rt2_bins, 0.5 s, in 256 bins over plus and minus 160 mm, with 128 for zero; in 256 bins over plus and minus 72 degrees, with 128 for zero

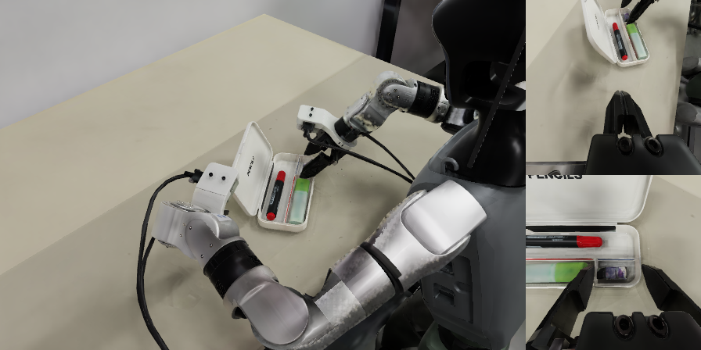R 341 -86 22, 52 32 -79, 52 -85 -1, 63. L 286 178 86, 21 -67 -71, -95 -32 2, 0. Camera -132 557 677, 51 -56 -65, -74 -68 0

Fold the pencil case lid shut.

0 171 131 127 128 128 169 188 128 128 128 128 128 128 255
